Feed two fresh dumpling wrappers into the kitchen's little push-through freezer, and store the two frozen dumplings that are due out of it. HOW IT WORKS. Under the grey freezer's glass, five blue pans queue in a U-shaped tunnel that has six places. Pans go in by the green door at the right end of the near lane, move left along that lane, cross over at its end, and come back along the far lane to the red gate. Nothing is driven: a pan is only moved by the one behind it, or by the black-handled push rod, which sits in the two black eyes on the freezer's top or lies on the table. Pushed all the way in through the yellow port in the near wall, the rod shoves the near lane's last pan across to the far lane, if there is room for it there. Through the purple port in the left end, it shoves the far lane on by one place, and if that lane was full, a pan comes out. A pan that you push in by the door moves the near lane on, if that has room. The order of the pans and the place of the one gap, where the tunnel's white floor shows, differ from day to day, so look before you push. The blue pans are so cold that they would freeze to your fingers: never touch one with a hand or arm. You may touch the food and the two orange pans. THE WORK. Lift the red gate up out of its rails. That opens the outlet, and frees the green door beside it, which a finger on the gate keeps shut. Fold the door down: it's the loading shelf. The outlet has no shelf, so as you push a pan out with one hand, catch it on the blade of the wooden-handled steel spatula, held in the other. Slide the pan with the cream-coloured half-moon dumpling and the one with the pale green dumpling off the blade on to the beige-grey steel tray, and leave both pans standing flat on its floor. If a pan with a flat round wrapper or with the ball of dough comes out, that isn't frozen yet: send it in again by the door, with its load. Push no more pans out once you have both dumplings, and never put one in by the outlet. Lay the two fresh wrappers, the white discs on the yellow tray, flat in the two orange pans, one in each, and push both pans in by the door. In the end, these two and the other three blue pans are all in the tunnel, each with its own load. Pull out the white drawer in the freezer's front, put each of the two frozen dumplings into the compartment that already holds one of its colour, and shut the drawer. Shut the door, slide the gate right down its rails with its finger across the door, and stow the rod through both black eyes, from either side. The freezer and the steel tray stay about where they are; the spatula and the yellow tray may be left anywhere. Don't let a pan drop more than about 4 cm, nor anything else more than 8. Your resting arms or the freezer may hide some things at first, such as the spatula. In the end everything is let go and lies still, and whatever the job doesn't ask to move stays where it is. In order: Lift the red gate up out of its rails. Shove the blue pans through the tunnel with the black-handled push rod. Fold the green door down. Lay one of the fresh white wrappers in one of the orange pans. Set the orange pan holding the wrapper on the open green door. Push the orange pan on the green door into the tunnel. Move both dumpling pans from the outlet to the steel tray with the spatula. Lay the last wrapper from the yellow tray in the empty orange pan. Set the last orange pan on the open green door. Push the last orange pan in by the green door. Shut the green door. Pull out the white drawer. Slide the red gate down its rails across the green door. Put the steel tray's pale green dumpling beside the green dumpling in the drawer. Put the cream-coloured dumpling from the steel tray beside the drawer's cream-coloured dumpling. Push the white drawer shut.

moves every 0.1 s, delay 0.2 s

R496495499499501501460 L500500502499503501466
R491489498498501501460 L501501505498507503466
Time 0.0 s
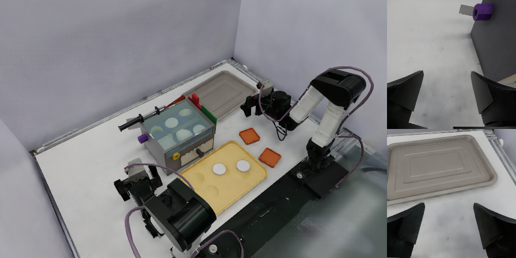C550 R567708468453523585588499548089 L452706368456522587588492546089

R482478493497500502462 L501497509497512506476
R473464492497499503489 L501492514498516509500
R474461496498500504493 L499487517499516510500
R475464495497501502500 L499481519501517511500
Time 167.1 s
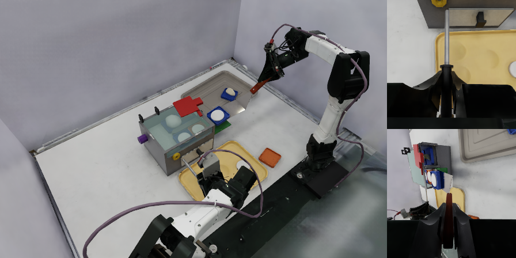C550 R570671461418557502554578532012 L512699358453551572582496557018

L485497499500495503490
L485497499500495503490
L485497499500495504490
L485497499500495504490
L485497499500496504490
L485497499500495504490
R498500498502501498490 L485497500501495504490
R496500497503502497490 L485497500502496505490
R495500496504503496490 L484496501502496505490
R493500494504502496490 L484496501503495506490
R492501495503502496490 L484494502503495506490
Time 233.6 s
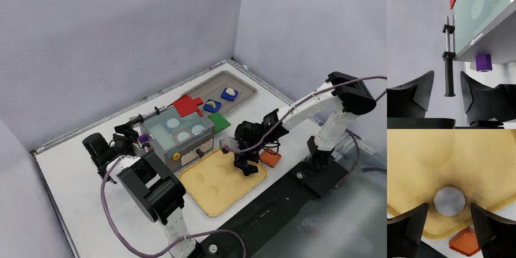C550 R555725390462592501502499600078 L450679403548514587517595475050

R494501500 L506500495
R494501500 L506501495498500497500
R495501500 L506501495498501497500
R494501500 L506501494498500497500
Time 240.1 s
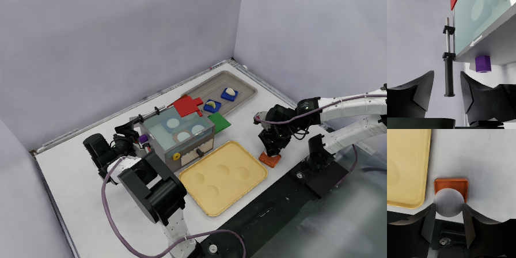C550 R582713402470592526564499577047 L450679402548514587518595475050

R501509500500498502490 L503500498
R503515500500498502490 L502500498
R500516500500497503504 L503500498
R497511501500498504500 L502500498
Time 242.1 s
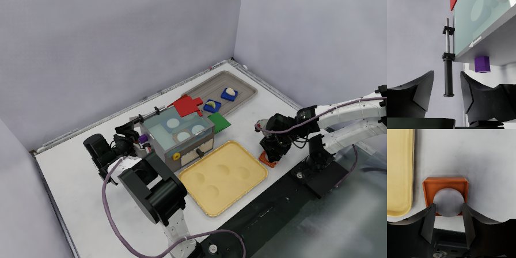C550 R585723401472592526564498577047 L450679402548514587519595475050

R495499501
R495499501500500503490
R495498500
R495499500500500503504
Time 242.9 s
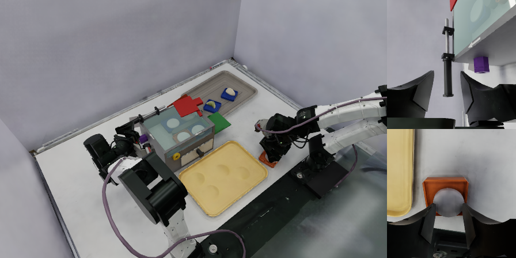C550 R585723401472592526564498577047 L451679402548514587519595474050

R491499501500500504504
R492499501500500504500
R494499500500500503490
R496499500
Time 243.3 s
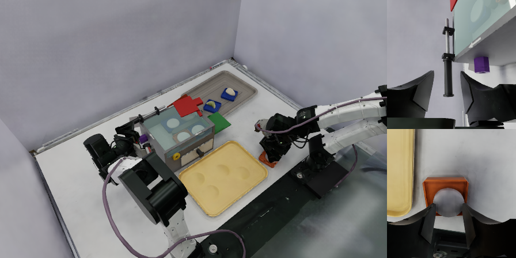C550 R585723401472592526564498577047 L451679402548514587519595474050

R496499500
R497500500500500502504
R497500500
R497500500500500501490
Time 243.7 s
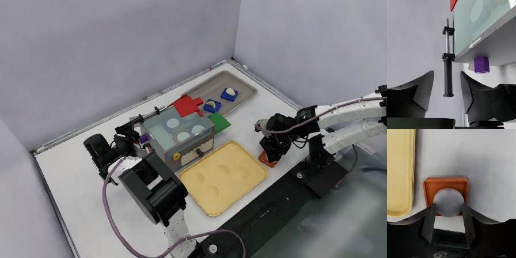C550 R585723402471592526564498577047 L451679402548514587519595474050

R497500500
R497500500
R496499500500500502504
R496499500
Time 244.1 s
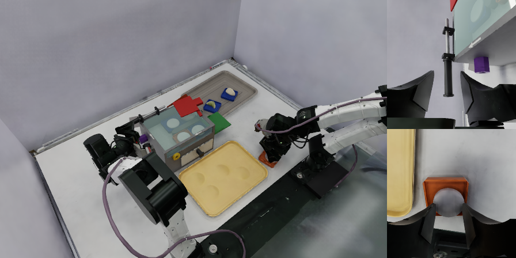C550 R585723402471592526564498577047 L451679402548514587519595474050

R496499500500500502490
R496499500
R496499500
R496499500500500502504
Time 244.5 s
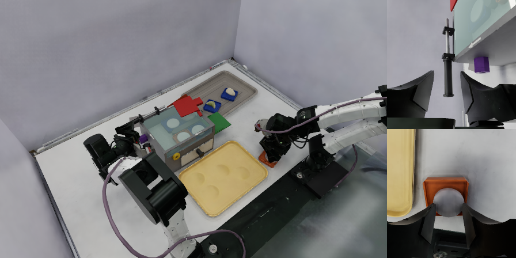C550 R585723402471592526564498577047 L451679402548514587519595474050

R496499500
R495499501500500503490
R493499501499500504490
R493499500499500503504
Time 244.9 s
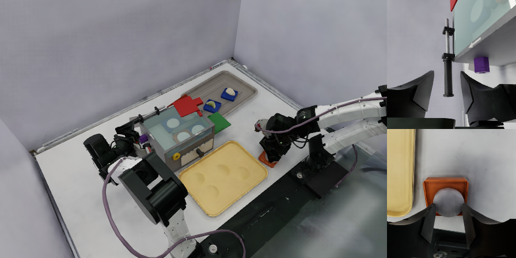C550 R585723402471592526564498577047 L451679402548514587519595474050

R494499500499500503500
R497500499499500502490
R498499499500499501490
R499500499499499501504
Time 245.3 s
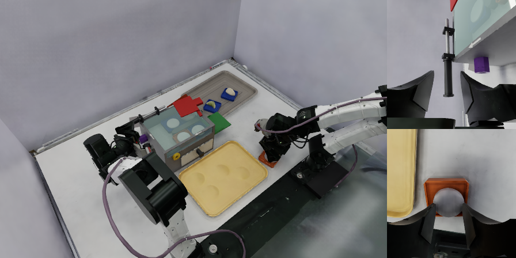C550 R584723402470592526564499577047 L451679402548514587519595474050

hold
R499500500499500501490
hold
R499500499499500500504
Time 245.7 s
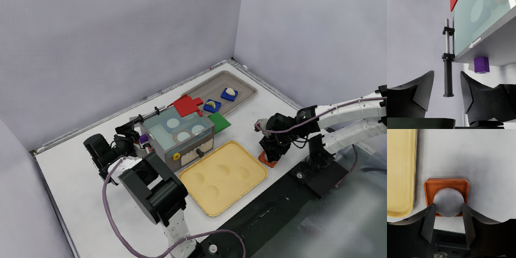C550 R584723402470592526564499577047 L451679402548514587519595474050

hold
R499500499499499500490
R498499499
R498499499500499501504
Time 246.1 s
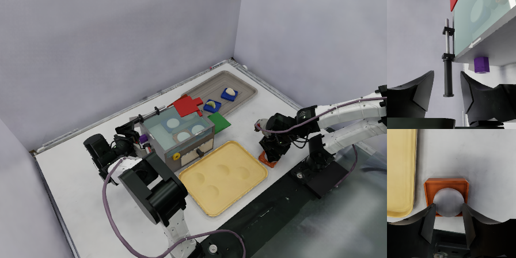C550 R584723402470592526564499577047 L451679402548514587519595474050

R498499499
R498499499500500501490
hold
R499500500499500501540
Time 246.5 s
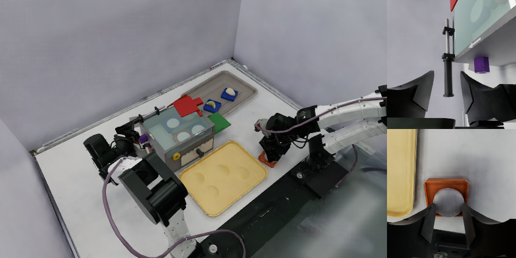C550 R584723402470592526564499577047 L451679402548514587519595474050

R499500500499500501540
R499500500500500501535
R499500499499499500530
R499500499499499500530
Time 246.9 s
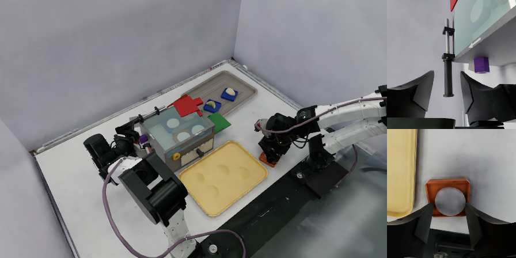C550 R584723402470592526564499577058 L451679402548514587519595474050

R499500500499500500530
R498499499499500501530
R498499499500500501530
R498499499500499501530
R498499499499500501530
R497502501499500501530
R495504501499499501530
R493505501499498501530
R492507502499499501530
R491508503499499501530
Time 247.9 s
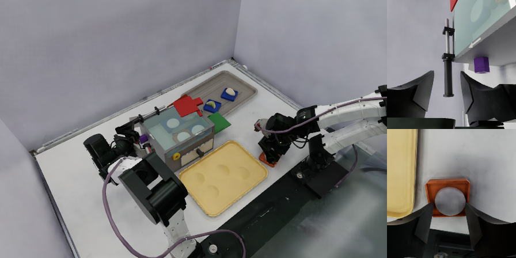C550 R584723402470592526564499577058 L451679402548514587519595474050

R493507502499499501530
R495507501499500501530
R497507500499499501530
R497507500499500501530
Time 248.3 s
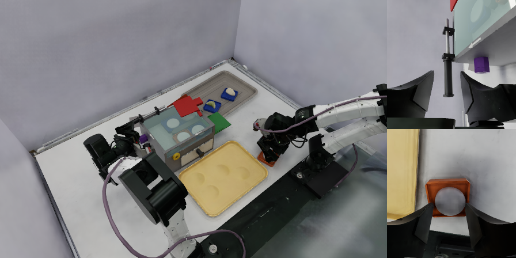C550 R583723402470592526564499577058 L451679402548514587519595474050

R497507500499500501530
R497507500499500501530
R497507500499499501530
R497507500499499501530
R497507500499499501530
R498507500499500501530
R498507500499500501530
R498507500499499500530
R498507500499499500530
R498507500499499500530
R498507500499499500530
R497510500499499501530
R497513499499499501530
R497513499499499501530
R497512499498499501530
R498512499498499500530
R499510499499499500530
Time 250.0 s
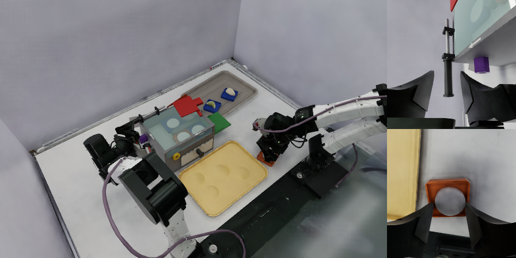C550 R582723403469591527564499577058 L451679402548514587519595474050

R500507499499500500530
R501507499499500499530
R501507498499500499530
R501507499499499499530
R501507499499500499530
R501507499499500499530
R501507499499500499530
R501507499499500499530
R501507499499500499530
R501507499499500499530
R501507499499500499530
R501507499499500499530
R501507499499500499530
R501507499499500499530
R502510498498500499530
R502513498497500499530
R502513498497499499530
R502513497498499499530
R502513497497499499530
R502510497498499499530
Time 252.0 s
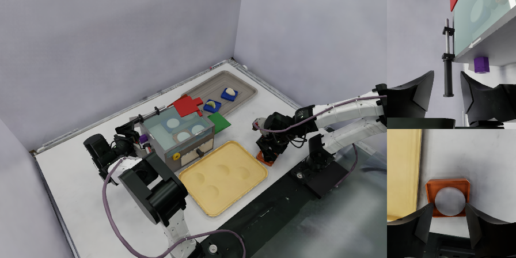C550 R582723403469591527564499577058 L451679402548514587519595474050

R502507498499499499530
R502507498499499499530
R502507498499499499530
R502507498499499499530
R502507498499500499530
R502507498499500499530
R502507498499500499530
R502507498499500499530
R502507498499500499530
R502507499499500499530
R502507499499500499530
R502507498499500499530
R502507498499500499530
R502507498499500499530
R503510498498500498530
R504513497497499498530
R504513497497499498530
R504513496497499498530
R504513496497499498530
R503510497498499498530
R502507498499499499530
R502507498498499499530
R502507498498499499530
R502507498498499499530
R502507497498499499530
R502507497498499499530
R502507497498499499530
R502507497498499499530
R502507498498499499530
R502507497498499499530
R502507497498499499530
R502507497498499499530
R502507497498499499530
R502507497498499499530
R503510497498499498530
R505512496497499498530
R505513495497498498530
R505513495497498498530
R505513495497499498530
R504510496498499498530
R502507497498499499530
R503507498498499499530
R503507498498499499530
R502507497498499499530
R503507497498499499530
R503507497498499499530
R503507497498499499530
R503507497498499499530
R503507497498499499530
R503507497498499499530
R503507497498499499530
R503507497498499499530
R503507497498499499530
R503507497498499499530
R503507497498499499496
R503507497
R503507497
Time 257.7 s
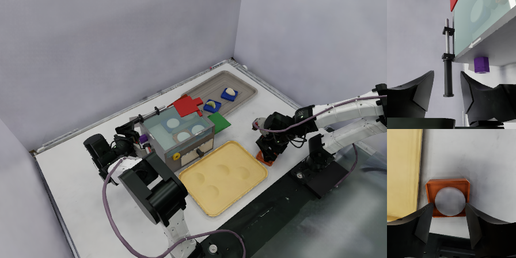C550 R581723403468591527564499577058 L451679402548514587519595474050

R501505498
R501504498
R501504498
R501504498
R501504498
R501499498
R502494497
R502490497
R502485497
R503484497
R500481498
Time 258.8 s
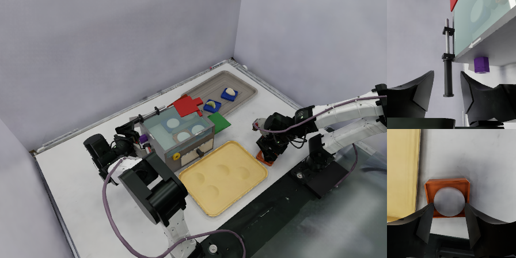C550 R582723403469591527564499577056 L451679402548514587519595474050

R495484500
R494488500
R493490500
R493491500
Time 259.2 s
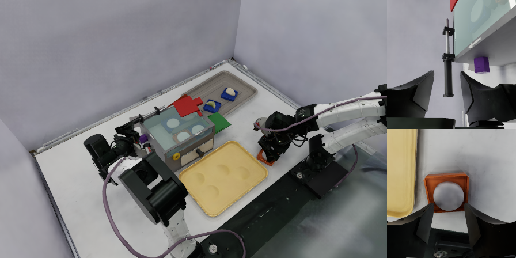C550 R584722402471592526564498577056 L451679402548514587519595474050

R493490500
R493490500
R493489501
R493490500
R493490500
R493490500
R493490500
R493490500
R493491500
R495493500
R498497500
hold
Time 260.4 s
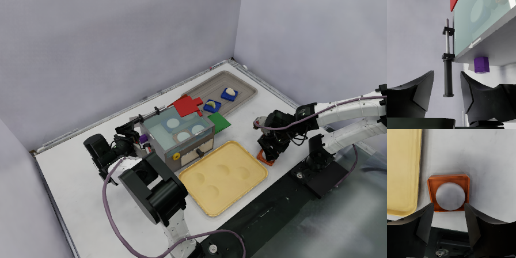C550 R583720402470592525564499577056 L451679402548514587519595474050

hold
R500499500500500500533
R500499501500500500533
R500499501500500500525
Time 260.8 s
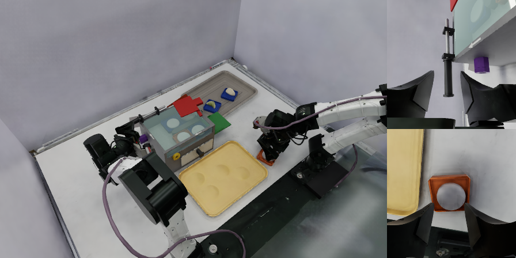C550 R582720402470592525564500577060 L451679402548514587519595474050

hold
hold
hold
hold
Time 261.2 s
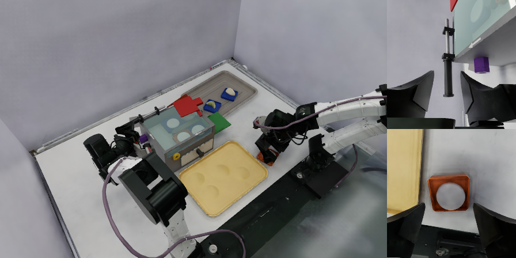C550 R583720402470592525564500577088 L451679402548514587519595474050

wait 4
R498505500500498500500
R496509500499496500500
R496509501499496500500
R494511502500496501500
R495513502500496501500
R495514503500496501500
R497515502
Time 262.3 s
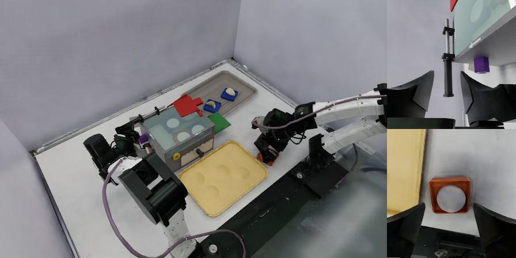C550 R581720403469592524561500579088 L451679402548514587519595474050

R499516502
R500516501500497500500
R502513501501499500500
R503508501501501500500
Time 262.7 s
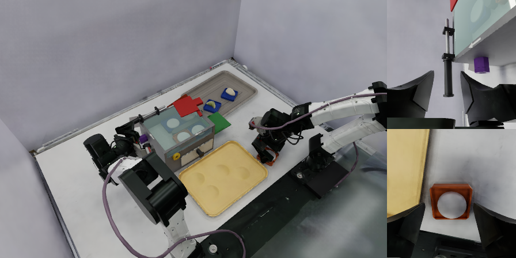C550 R580722404469592523559500580088 L451679402548514587519595474050

R503506500
R504506500
R504507500
R504507500
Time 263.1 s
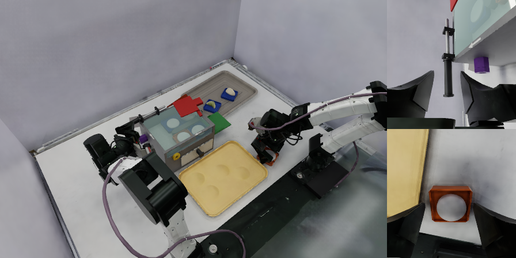C550 R579723404468592523559500581088 L451679402548514587519595474050

R504507500
R504507500
R504507500
R504506500
R503505500
R501502500
hold
R501501501
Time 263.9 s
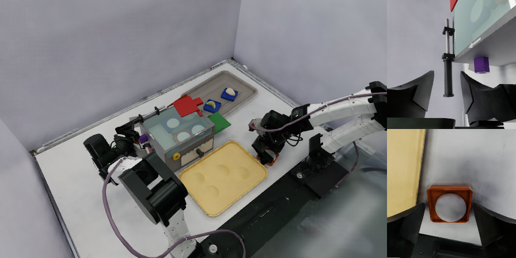C550 R580724404469592523559500581088 L451679402548514587519595474050

R501501501
R501502501
R501502501
R501502501
R502502501
R502502501
R502502501
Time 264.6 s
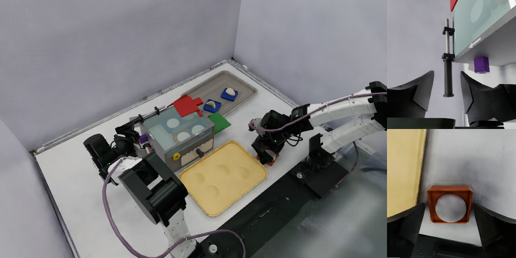C550 R580724404469592523559500581088 L451679402548514587519595474050

R502501500501501500467
R501501500501501500467
R502501500501501500475
R502501501501501500484
R501501501501501500484
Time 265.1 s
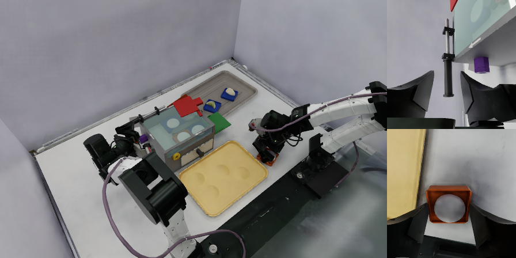C550 R580725404469592523559500581072 L451679402548514587519595474050

R501501501501501500484
R501501501
hold
R502493501
R502485500
R496472507501506498490
R488461514500511497490
R473448522500515498490
R467444526500517498490
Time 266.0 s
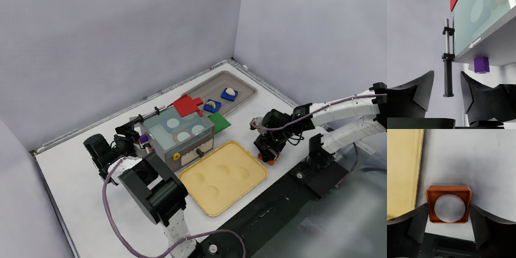C550 R580721405469592525560499580072 L451679402548514587519595474050

R468445526500518497490
R469445524499518497490
R470445524499518498490
R471448524499518497490
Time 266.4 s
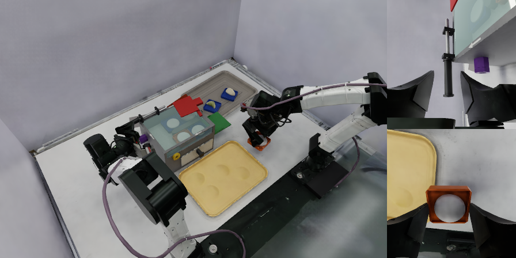C550 R567705413473592529571499570072 L451679402548514587519595474050

R472464523498512497490
R471478521497506497490
R480491515497502497490
R477495515498500498490
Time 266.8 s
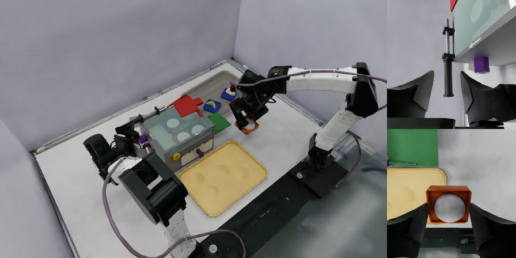C550 R554691420476591533580500560072 L451679402548514587519595474050

R471494516499499501490
R465491519499498503490
R464494522498498501490
R466496522498498499490
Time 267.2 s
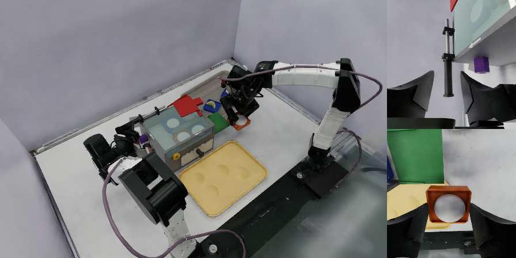C550 R546691426479592532582499558072 L451679402548514587519595474050

R475496516498498499490
R481498511498498499490
R486497508
R484495509499498501490
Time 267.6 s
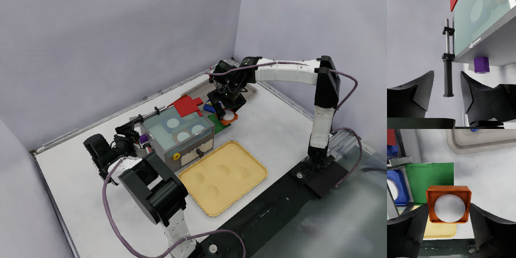C550 R535692432479592532582499557072 L451679402548514587519595474050

R484496509
R489496506499498501490
R492497504500498502490
R494499501
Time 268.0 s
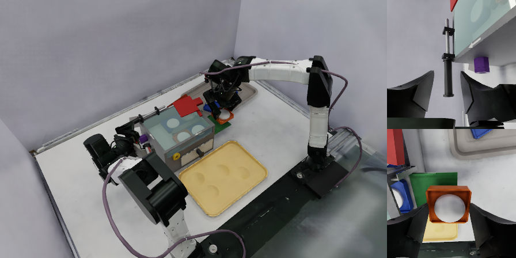C550 R531693435479592532582498557072 L451679402548514587519595474050

R494501500500500503490
R494503500
R498501499
R501498499499499501490
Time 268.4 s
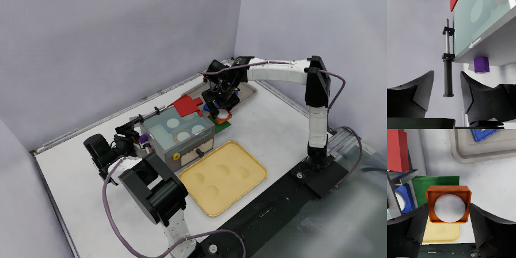C550 R530694435478592533582499557072 L451679402548514587519595474050

R501496499
R500496498
R500496498
R500496498
R500496498
R500496498
R500496498
R500496498
R500496499
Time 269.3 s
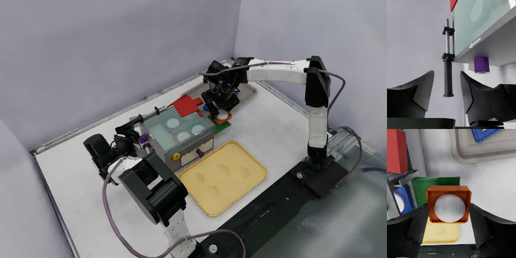C550 R530695435478592532582499557072 L451679402548514587519595474050

R501496499
R501496499
R501496500
R501496500
R499501500
R497506500501500501490
R497511500
R497513500
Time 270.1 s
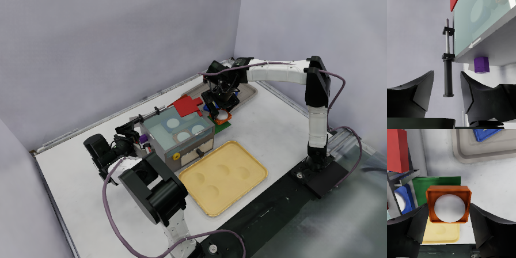C550 R530695435478592532582500557072 L451679401548514587519595474050

R497511501
R496508501
R495507502
R496506502
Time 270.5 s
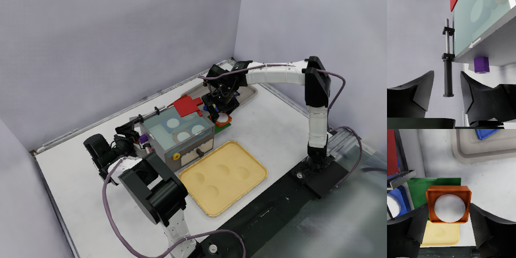C550 R530699435478592532582499557072 L451679401548514587519595474050

R498502501
R500500500500500500490
hold
hold
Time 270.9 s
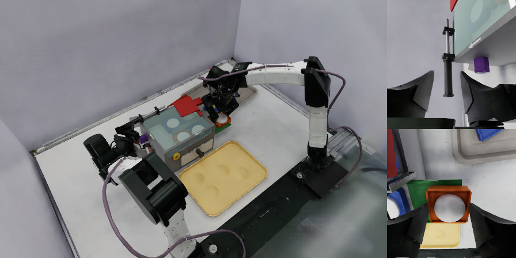C550 R530700435478592532582500557072 L451679401548514587519595474050

hold
hold
R500500500500500500516
R500500500500500500516
R500500500500500500515
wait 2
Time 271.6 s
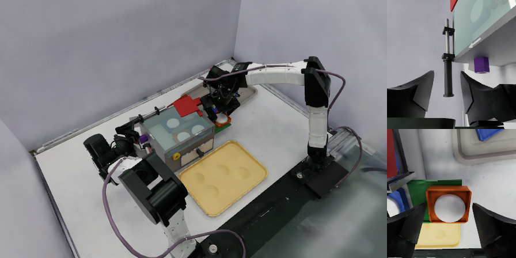C550 R530700435478592532582500557086 L451679401548514587519595474050

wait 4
R501492500
R503484499
R503472498499500500500
R502460498498499502500
R499461503498499510500
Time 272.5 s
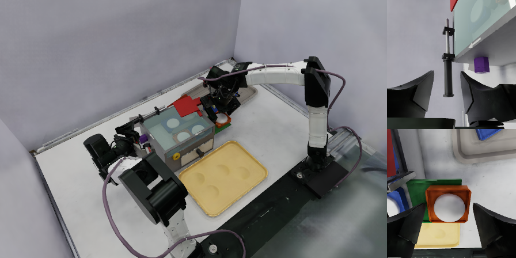C550 R530699435479592532582499557087 L451679401548514587519595474050

R501470505497499517500
R507480507495501522500
R506484509494502525500
R500485509494502528500
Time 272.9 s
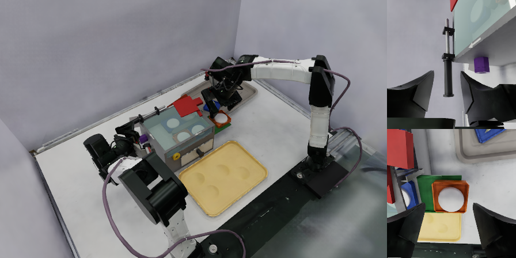C550 R531691435471591529582507557087 L451679401548514587519595474050

R494485508494502530500
R493485507494501531500
R493483508494501532500
R492481509495501532500
